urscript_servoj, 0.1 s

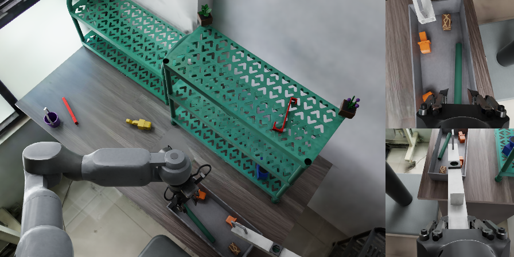R joints 14 15 -58 85 30 0 -77, 433 -313 205, -5 53 -85, 100 9 0, 34. L joints 16 -39 35 -107 11 36 74, 369 137 110, -4 -26 -96, -98 18 -1, 39. Camera 155 -40 1320, 34 27 -90, 62 -79 0
servoj([0.2373, 0.2583, -1.0090, 1.4770, 0.5199, 0.0066, -1.3381]) # right
rq_move(158) # right
servoj([0.2785, -0.6843, 0.6086, -1.8607, 0.1947, 0.6354, 1.2933]) # left
rq_move(144) # left

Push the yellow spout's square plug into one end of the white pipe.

servoj([0.2707, 0.2441, -0.9972, 1.5279, 0.4916, -0.0616, -1.3539]) # right
rq_move(255) # right
servoj([0.2614, -0.6279, 0.6023, -1.8442, 0.1413, 0.6098, 1.2741]) # left
rq_move(86) # left
